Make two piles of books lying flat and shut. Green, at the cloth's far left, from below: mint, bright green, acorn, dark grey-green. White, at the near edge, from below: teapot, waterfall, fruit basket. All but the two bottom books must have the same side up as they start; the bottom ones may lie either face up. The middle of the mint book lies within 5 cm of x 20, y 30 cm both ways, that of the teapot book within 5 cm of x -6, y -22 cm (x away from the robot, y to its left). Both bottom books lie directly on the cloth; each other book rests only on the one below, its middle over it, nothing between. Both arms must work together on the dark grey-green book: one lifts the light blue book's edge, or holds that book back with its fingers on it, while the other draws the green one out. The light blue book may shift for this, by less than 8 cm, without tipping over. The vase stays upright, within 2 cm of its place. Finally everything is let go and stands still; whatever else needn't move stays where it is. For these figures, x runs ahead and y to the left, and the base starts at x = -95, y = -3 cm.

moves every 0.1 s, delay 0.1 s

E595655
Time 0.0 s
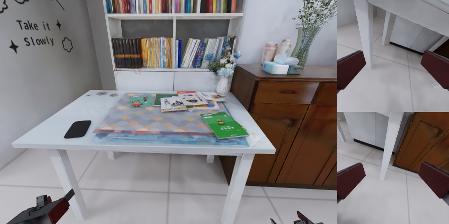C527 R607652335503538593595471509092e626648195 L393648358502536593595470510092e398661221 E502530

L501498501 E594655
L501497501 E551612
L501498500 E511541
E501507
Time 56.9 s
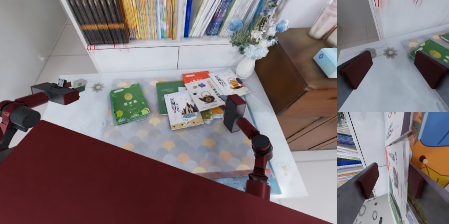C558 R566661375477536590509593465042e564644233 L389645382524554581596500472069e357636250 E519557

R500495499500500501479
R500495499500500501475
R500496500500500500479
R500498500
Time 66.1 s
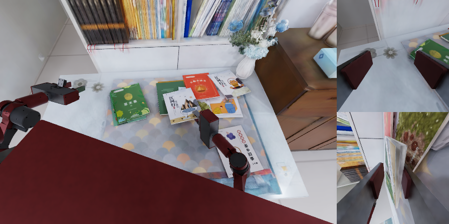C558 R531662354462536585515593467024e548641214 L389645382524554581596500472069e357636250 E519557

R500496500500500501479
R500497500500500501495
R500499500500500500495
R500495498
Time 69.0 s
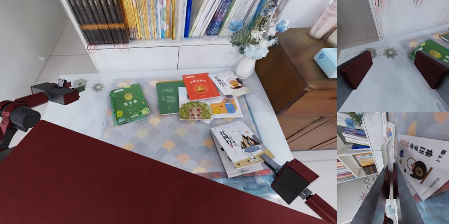C558 R593655301456532584509594468004e585646175 L389645382524554581596500472069e357636250 E519557

R500509502497500498516
R500503501499500499516
R500503500500499499523
R500505500501499498518
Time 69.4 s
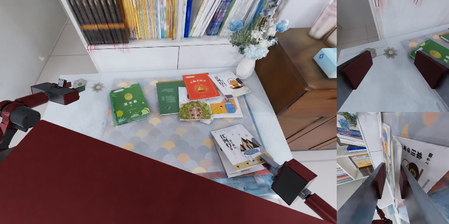C558 R594658301456536583510593465026e586647175 L389645382524554581596500472069e357636250 E519557

R500507500501500497523
R500507500501500498518
R500507500501499498522
R500507500501499497518
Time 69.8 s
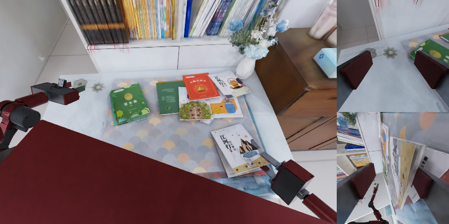C558 R594661301457536583514593467062e586646174 L389645382524554581596500472069e357636250 E519557

R500505500501500498523
R500504500501500499518
hold
hold
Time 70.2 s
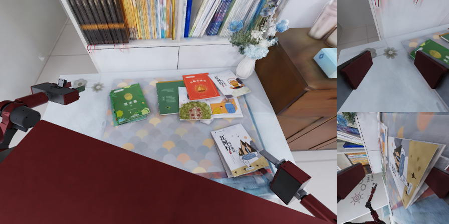C558 R594663301458536583516593468092e585646174 L389645382524554581596500472069e357636250 E519557

hold
hold
R503499494
R506499488
R510496479
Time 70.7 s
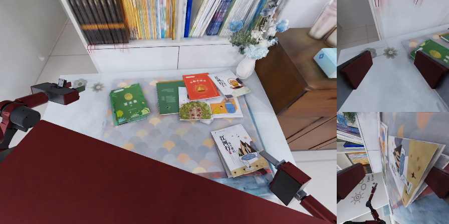C558 R594663300457536583516593468092e585646172 L389645382524554581596500472069e357636250 E519557

R514493472
R513483477
R510473484
R509477503
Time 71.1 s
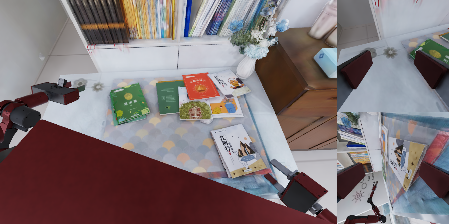C558 R599657291457536583516593468092e588643166 L389645382524554581596500472069e357636250 E519557

R508486519
R509494539500501499500
R510500554
R510501563
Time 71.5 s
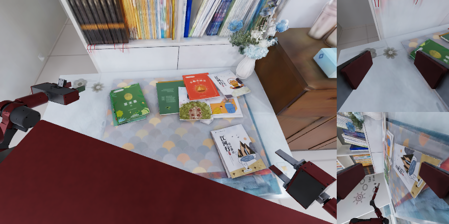C558 R603653301458536583516593468092e595647176 L389645382524554581596500472069e357636250 E519557

R511500566500501500500
R511500568
R511500568501501500500
R511500567
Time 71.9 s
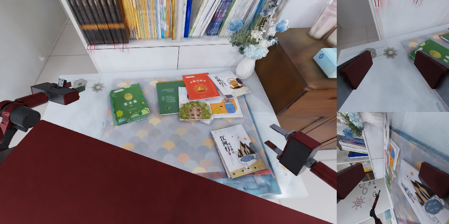C558 R608654329459536584515593467092e602651202 L389645382524554581596500472069e357636250 E519557

R511500567500501500500
R511501567
R510500567501502500500
R507502559
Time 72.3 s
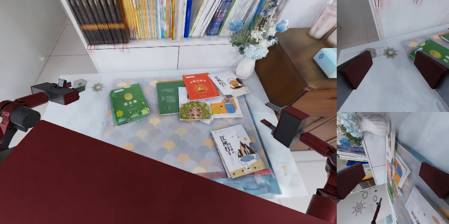C558 R613655357461536585515593467092e606649227 L389645382524554581596500472069e357636250 E519557

R504505549
R497512540
R491517533
R491512525
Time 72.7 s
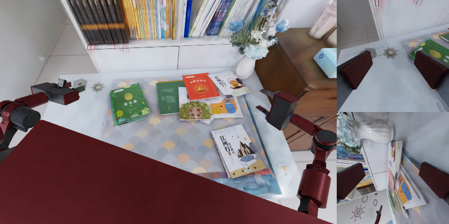C558 R613659377462535585514594468092e607643244 L389645382524554581596500472069e357636250 E519557

R491508520
R493504516
R494503513
R497501507
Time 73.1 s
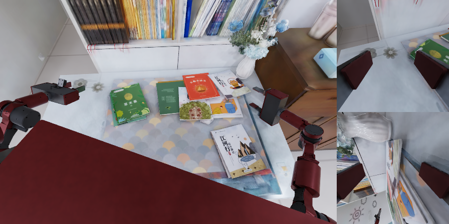C558 R610664385462536585515593467092e605640250 L389645382524554581596500472069e357636250 E519557

R499500502
hold
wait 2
R497500506
R493501512
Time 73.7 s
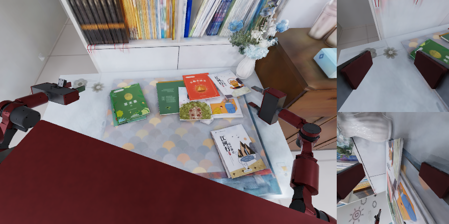C558 R609664386462536585514593467092e605639252 L389645382524554581596500472069e357636250 E519557

R491500516
R490501519
R490501519
R491501517
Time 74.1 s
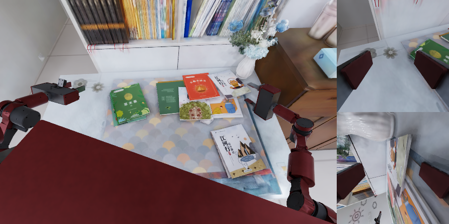C558 R605665393462536585514593467092e604636258 L389645382524554581596500472069e357636250 E519557

R492500517
R493499516
R494499515
R495499513
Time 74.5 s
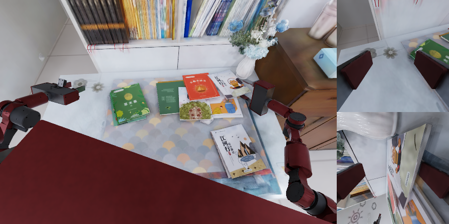C558 R602666400461536585515593467092e603632264 L389645382524554581596500472069e357636250 E519557

R497497507500500500482
R499495501500500500482
R500496499500501500475
R500497499499500500479
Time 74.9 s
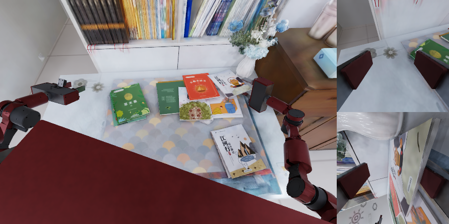C558 R601664403462535585514594468069e603630266 L389645382524554581596500472069e357636250 E519557

R499496500499500500475
R500496500500500500479
R500495500500500500474
R500496499500500500479
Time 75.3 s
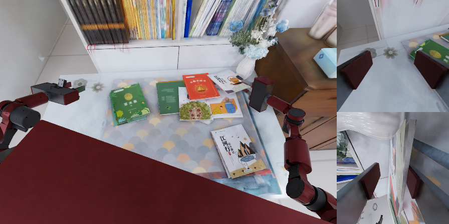C558 R601662403462536585514593467033e603631266 L389645382524554581596500472069e357636250 E519557

R500496499500500500475
R501496499500500500479
R501497500
hold
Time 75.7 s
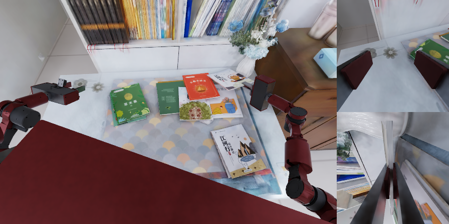C558 R601660403462536585514593467004e603631266 L389645382524554581596500472069e357636250 E519557

R500495499
R500491497
R501482494
R503475492
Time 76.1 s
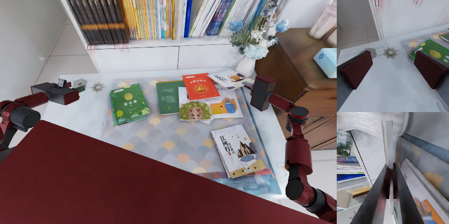C558 R600658401462536585515593467004e603632265 L389645382524554581596500472069e357636250 E519557

R502480493
R501487495
R500494498
R501498500
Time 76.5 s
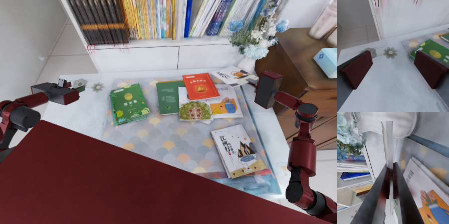C558 R601650399462536585515593467004e603633263 L389645382524554581596500472069e357636250 E519557

hold
hold
hold
hold
